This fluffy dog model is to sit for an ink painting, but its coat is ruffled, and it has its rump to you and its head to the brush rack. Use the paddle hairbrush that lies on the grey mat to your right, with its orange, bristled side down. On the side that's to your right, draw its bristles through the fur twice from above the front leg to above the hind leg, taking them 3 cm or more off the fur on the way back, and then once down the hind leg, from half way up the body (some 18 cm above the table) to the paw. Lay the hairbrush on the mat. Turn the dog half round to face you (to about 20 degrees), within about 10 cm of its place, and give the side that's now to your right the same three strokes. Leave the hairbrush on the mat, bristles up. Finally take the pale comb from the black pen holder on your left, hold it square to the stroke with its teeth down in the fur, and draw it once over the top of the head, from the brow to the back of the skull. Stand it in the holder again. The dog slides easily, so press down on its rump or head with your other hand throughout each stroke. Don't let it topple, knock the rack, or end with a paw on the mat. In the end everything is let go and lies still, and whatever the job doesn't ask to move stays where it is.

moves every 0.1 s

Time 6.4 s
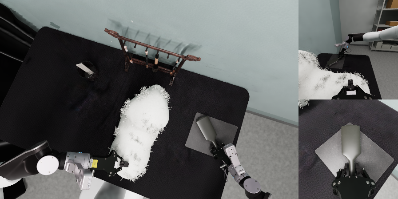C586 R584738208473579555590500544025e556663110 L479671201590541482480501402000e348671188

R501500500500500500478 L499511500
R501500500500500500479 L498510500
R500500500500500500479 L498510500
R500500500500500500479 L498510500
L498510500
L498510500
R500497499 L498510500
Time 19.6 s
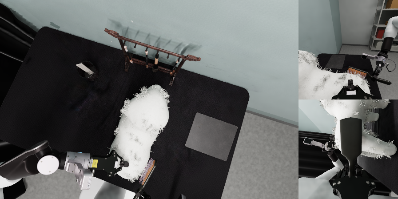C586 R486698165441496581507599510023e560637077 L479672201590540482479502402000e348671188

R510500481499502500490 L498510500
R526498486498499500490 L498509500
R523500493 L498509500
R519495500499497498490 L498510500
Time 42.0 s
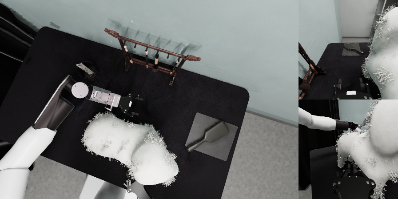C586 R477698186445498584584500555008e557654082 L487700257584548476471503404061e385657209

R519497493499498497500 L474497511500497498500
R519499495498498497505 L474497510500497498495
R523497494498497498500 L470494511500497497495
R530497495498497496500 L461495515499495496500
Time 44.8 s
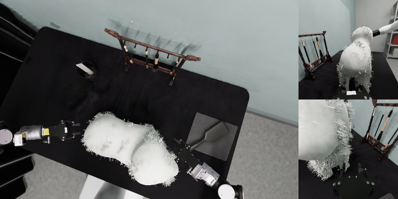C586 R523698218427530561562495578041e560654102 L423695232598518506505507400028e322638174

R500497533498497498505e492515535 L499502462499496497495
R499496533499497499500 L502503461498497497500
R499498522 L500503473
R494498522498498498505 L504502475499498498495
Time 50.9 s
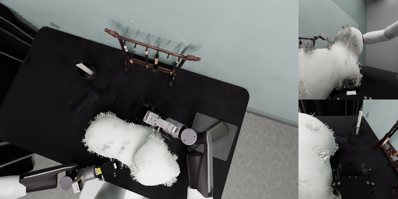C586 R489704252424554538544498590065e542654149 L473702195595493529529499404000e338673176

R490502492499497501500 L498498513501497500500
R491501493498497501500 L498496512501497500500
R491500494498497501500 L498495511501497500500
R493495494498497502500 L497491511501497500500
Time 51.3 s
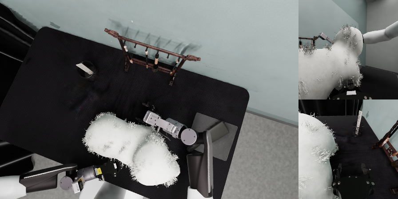C586 R489704252424554537543499590065e543654148 L474702195595494529529499404000e338672176

R494490494499498502500 L496486512501497500500
R503488494499502501500 L494484516
R511488493500506501500 L492485520502499499500
R518492489500511502500 L490489522502503499500
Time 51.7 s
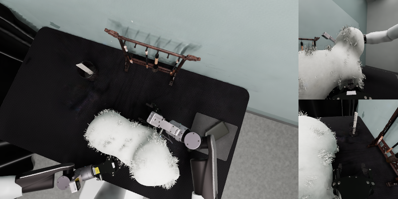C586 R493701252427554542549499587065e546652145 L472700197596495529529499404000e336670176

R520497486499515502500 L490491524502505499500
R520499483499516502500 L491492525502506499500
R517498481500516502500 L492492525502506499500
R515498479500516502500 L493492526502506499500
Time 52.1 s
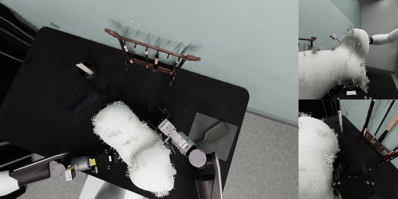C586 R506700247443553562573498569065e555654127 L469699203598494517517498401000e335665180

R512499478499516502500 L495492527502507499500
R509499477499516502500 L497492528502507499500
R507499476499516502500 L498491528502507499500
R504500475499516502500 L501490526502507498500
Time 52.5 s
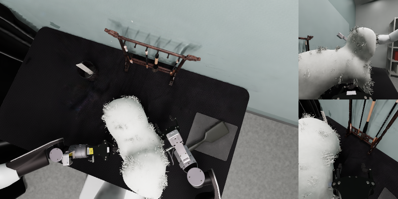C586 R516699241463553576589498545065e559654113 L467699211600495504504498400000e337663183

R501500475500516502500 L504489526502507498500
R499501474500515502500 L505490525502507498500
R496501474499515503500 L506489525501508498500
R494501474499515503500 L508489525501508498500
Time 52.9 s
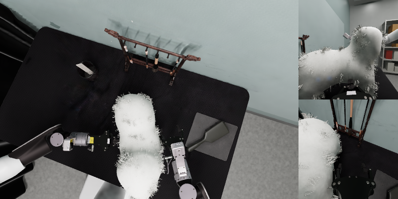C586 R522698232486553584598497518065e560654103 L468699219600495492492499400000e342665187

R492500475500515503500 L509488525502507498500
R489500475500515503500 L510488524501507498500
R487500476500515503500 L511488523501507498500
R484499477500515504500 L512489521501504498500
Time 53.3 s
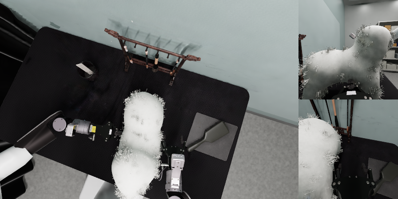C586 R526698223510552585599496490065e559656099 L470698228598495482482499402000e350667193

R482499479500515504500e490524503 L512489519501502497500
R480501482500513504500e488528506 L511491514500500497500
R480503485500512504500 L511493511500498498500
R481508490500507504500 L509498505500498498500
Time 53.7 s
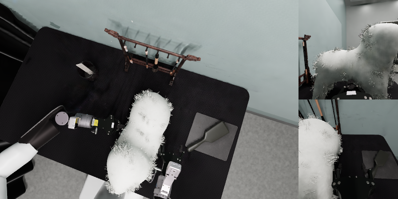C586 R525698216529552580594497467065e556664100 L472698235599495485485499401000e355669195

R482514495500503504500 L507503501
R484517497500499504500 L506505497
R486519497499497503500 L505506494
R491514495498497503500 L502503494
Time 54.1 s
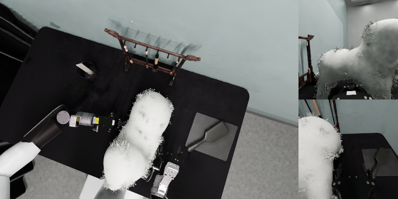C586 R524702216531551580594498465065e554667100 L472700237599493486486500401000e357670195

R495511493498497503500 L498502495
R501506491499498502500 L492500499
R509503490 L487499505
R514502491499497499500 L487495510500499501500
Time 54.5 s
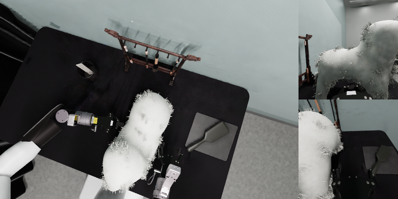C586 R525704212527553581595500468067e556663096 L470701237598493484483499401000e357670195

R517501493499494496500 L487492513501498502500
R517501495498490493500 L491485513501498503500
R517502496497486491500 L495481512501498504500
R519501498496485490500 L497478512501497505500
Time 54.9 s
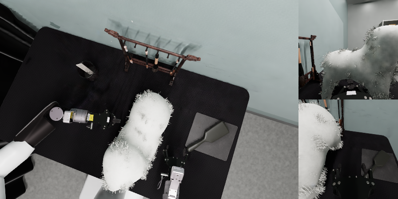C586 R530705211518553583598490485067e560652089 L467696241599498487487499401000e353666195

R520502498496486489500 L498478511501497505500
R519501498497485489500 L498478511501498505500
R518502498497485490500 L498478511501498505500
R520501498497485489495 L497477512501498505500e492490500
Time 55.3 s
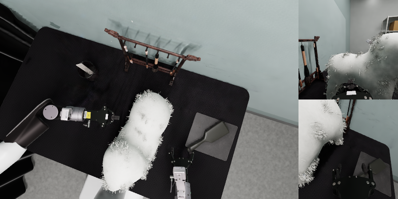C586 R536705210506555583596475509067e561642085 L468689245599506489490498401000e350661196

R519501498497485489495 L497477511501498504500e493491500
R519501498497485490495 L497476512501497504500
R518501499497485490500 L497478511501497505500
R519501500497486490500 L498477512501498505500
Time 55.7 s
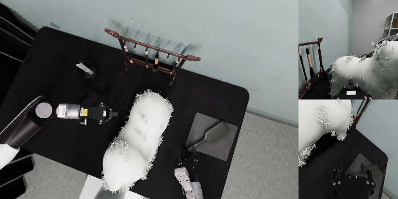C586 R542706209495559581587463533062e562637083 L467681249599513493493497400000e348657197

R518501500497485490500 L498477511501498504500
R518500500498485490500 L500478511502498504500
R518500499498485490500 L502480510501497505500
R517502499497485490495 L509482508501497505500
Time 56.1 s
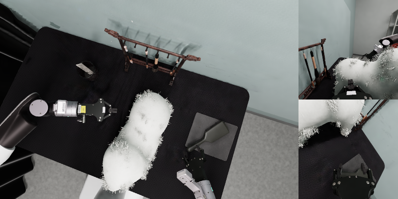C586 R548707208486564575570453553061e562636083 L468674253598520496497497400000e348653199

R516502501497485490495 L513484505501498504500
R514504502498485491495 L517486503501499504500
R513506503498485491500 L520487502501499504500
R513508502497485491500 L521488502501498504500
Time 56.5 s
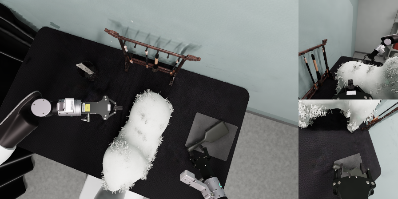C586 R553710208479570568549447569056e562639086 L475670255596527500500498400000e351651202

R511508502498484491500 L520488501500498505500
R511508502498485491500 L520488501500499505500
R511509502497485491500 L521487502501499504500
R511508502497484490495 L520488502501498504500
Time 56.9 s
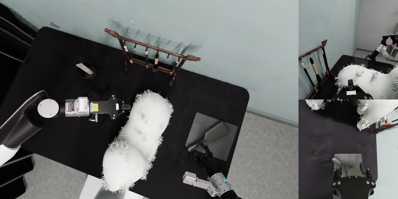C586 R557714207474576559523446581055e563643091 L483667256594533502503498400000e357649205

R511508502498484490495 L519488502501498505500
R511508502498485491495 L520488502501499505500
R511509502497485491500e498514518 L521488503501499504500
R511509503497484491500e498513520 L520490502500498504500
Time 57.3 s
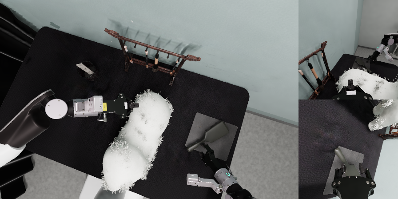C586 R562718207473583549496448585049e562647098 L490663257591540505506499400000e364646208

R510509503498484492500 L520492500500498505500
R510508502498485491500 L519495496500498504500
R509507502498487492500 L517498495501499503500e516502504
R505505502498491495500 L513500495500500503500
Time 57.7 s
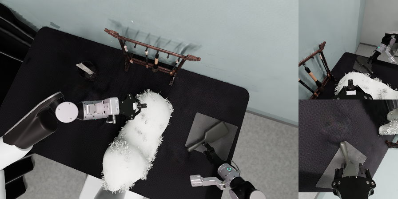C586 R566721207474588541472453584049e562649105 L497663256589546508509500400000e370645211

R505504502498493496500 L511500495500499502500
R504504501499493496500 L508500497
R503504501499494496500 L508499495500500501500
R503503501499494497500 L508500496499500502500
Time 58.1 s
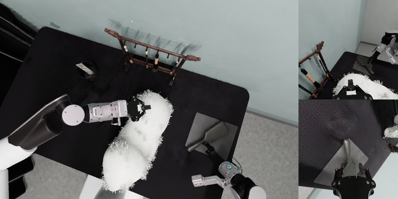C586 R568723207475590536462456582049e561650108 L501663255587548509510500401000e373646211

R502502501499495498500 L506499497
R503503501499496497495 L506499497500499501500
R503504500499495497495 L506500497
R501502501500496498500 L505499496
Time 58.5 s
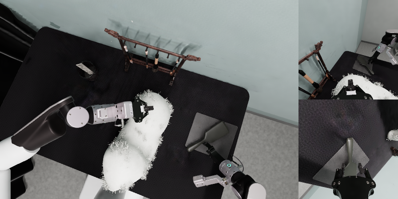C586 R569724207477591534455459580045e561650111 L503664254586550510511500401000e375646211

L502499498
hold
hold
hold
R496506502
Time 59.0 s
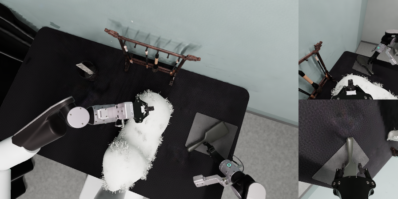C586 R569724207477591534454459579045e561651111 L503664254586550510511500401000e375646212

R494512504
R490523505 L500500499
R488531507 L500502499
R488530506 L501510498
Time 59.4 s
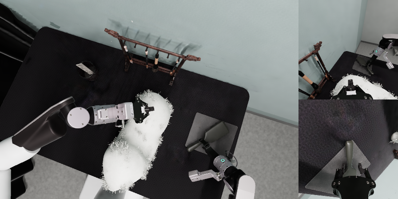C586 R566732211477591534454459578045e559654114 L503664253587549510511500401000e375646211

R490525505 L501518496
R495517503499500501495 L500522496
R498511501499500501495 L499522497
R501506499500500500488 L499518500
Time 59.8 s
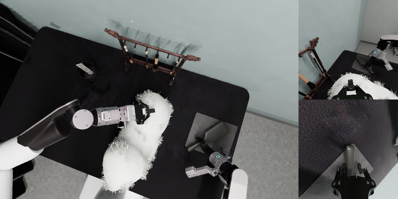C586 R564738212476591534454459579039e558657117 L504671252587549509511500401000e375649211

R501504498500500500490 L498515501
R501504497499500500477 L497512501
R501503497499500500481 L497512501
R500502498500500500475 L497511501
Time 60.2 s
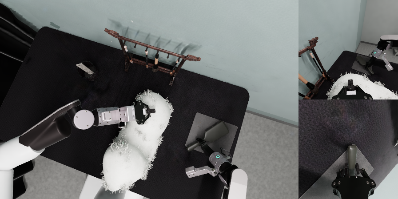C586 R564739212476591534454459579026e558657117 L505672252587548509510500401000e375650210

R500502499500500500475 L496511501
R500500498500500500475 L496510501
R500498498 L496510501
R501489499 L496510501
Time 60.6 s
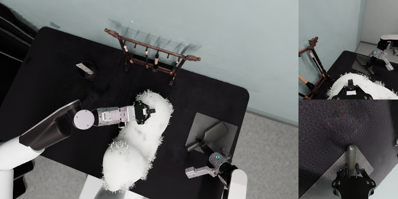C586 R564738211476591533453459578026e558656116 L505672252587548509510500401000e375650210

R501481499500501501490 L497509501
R500473499500503505490 L497509501
R498470497500505509490 L497509501
R497469494500507513490 L497509501
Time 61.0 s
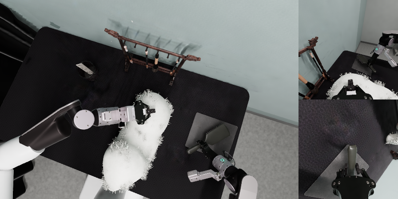C586 R562728210468589534462455581026e560653114 L505672252587548509510500401000e375650210

R496470492500508516490 L497509501
R497471491500508517490 L497509501
R497472491500508517490 L497509501
R497471491500508517490 L497509501
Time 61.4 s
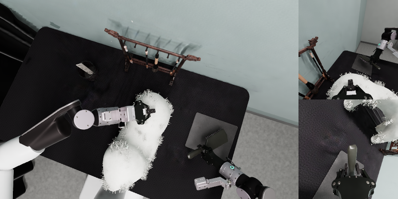C586 R558716206450578538483448584026e561651109 L505672252587548509510500401000e375650210

R496472490500509516490 L497509501
R497474490499509516490 L497509501
R495474489499508517490 L497509501
R492475489500508517490 L497509501
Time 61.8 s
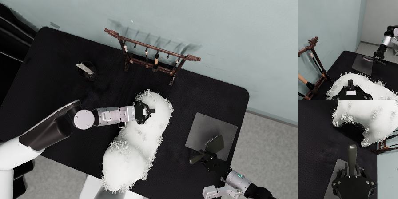C586 R555704203437563545507447584026e562648104 L505672252587548509510500401000e375650210

R490477487499508517490e504486480 L497509501
R486480486499508517490e503485478 L497509501
R485482485499508517490 L497509501
R483483484499507517490 L497509501
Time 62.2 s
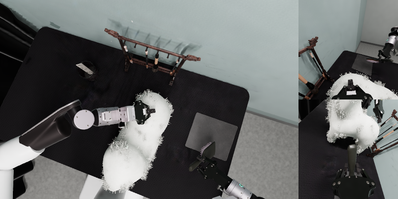C586 R549694199429545553530451582026e563643095 L505672252587548509510500401000e375650210

R482485484498507517490 L497509501
R481483485498508517490 L497509501
R481483484498508517490 L497509501
R481484484498507518490 L497509501
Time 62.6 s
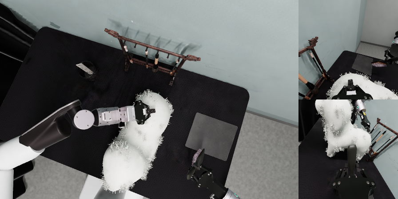C586 R541686194426527561550462578026e562638086 L505672252587548509510501401000e375650210

R481484484498507518490 L497509501
R481484484499507517490 L497509501
R481483484499508517490 L497509501
R481483485498508518490 L497509501
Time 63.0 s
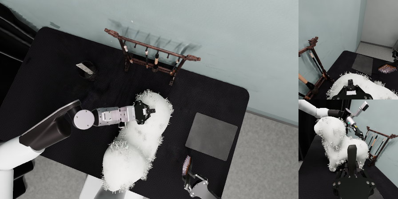C586 R534678189429508570567477571026e561631079 L505672252587548509510501401000e375650210

R480483484498507518490 L497509501
R478487489499507518490 L497509501
R478491494499507516490 L497509501
R485496497499504511490 L497509501
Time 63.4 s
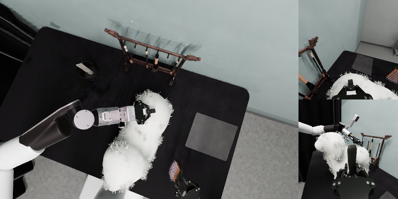C586 R526672186436492576577495564026e560626076 L505672252587548509510501401000e375650210

R488499500499503508490 L497509501
R488500504499503508490 L497509501
R486499504499502508490 L497509501
R490499503500502507490 L497509501
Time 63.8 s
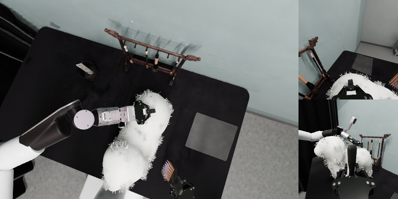C586 R521672187440487579579503561026e560628076 L505672252587548509510501401000e375650210

R492499502500502506490 L497509501
R495501502500502504490 L497509501
R495500502500502503490 L497509501
R493500502500502504490 L497509501
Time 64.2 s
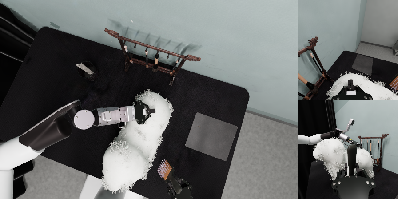C586 R520671188444483581581508558026e560629077 L505672252587548509510501401000e375650210

R492500502500501505490 L497509501
R494501501500501504490 L497509501
R497500501 L497509501
L497509501
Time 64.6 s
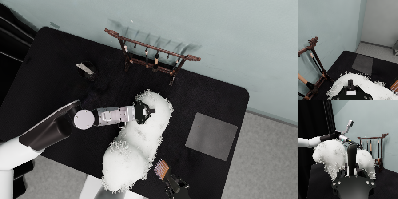C586 R518671189445481582581511557026e560631078 L505672252587548509510501401000e375650210

L497509501
L497509501
L497509501
L497509501
L497509501
L497509501
L497509501
L497509501
L497509501
L497509501
L497509501
R494500502 L497509501
R487499505 L497509501
R479498509 L497509501
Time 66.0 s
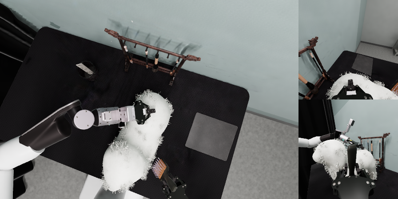C586 R514672190446481582582511557026e561632078 L505672252587548509510501401000e375650210

R475498511 L497509501
R483496514500498500490 L497509501
R493496516500496500490 L497509501
R505495524501495499490 L497509501
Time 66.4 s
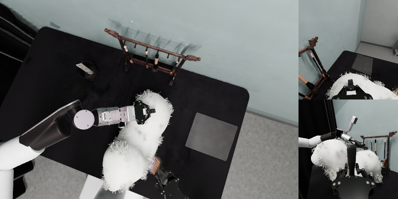C586 R509672196442482580579512560026e561637081 L505672252587548509510501401000e375650210

R511495530502495499490 L497509501
R515493534502496499490 L497509501
R514493534502496499490 L497509501
R513494535501497499490 L497509501
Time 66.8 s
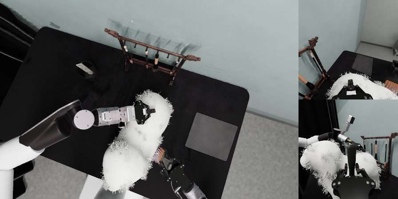C586 R513671208437483575575510565026e562644089 L505672252587548509510501401000e375650210

R512495535501498499490 L497509501
R511494535501498500490 L497509501
R511495535500498500490 L497509501
R513495534499499500490 L497509501
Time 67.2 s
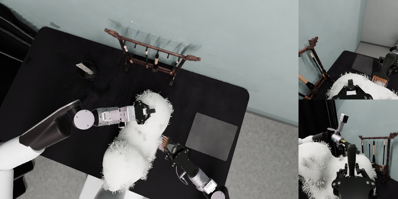C586 R518671222434484573573510568026e561651099 L505672252587548509510501401000e375650210

R515495534 L497509501
R515495534499500501490 L497509501
R515496534 L497509501
R515495534498500501490 L497509501
